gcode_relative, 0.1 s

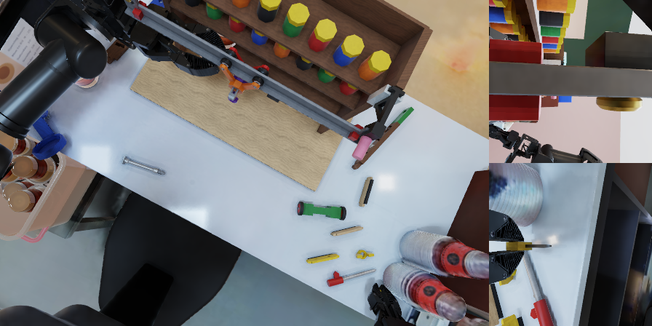R 272 -528 51, 48 9 -87, -18 98 0, 10. L 508 63 298, 2 -97 25, -100 -2 -1, 27. Camera 303 -47 840, 12 -4 -99, 47 -88 9

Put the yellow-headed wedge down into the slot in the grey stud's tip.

T1 G91 G1 X4.5 Y8.1 Z3.3 A0.0 B-1.2 C-0.2 S0.0
T2 G91 G1 X0.0 Y0.0 Z0.0 A0.0 B0.0 C0.0 S0.0
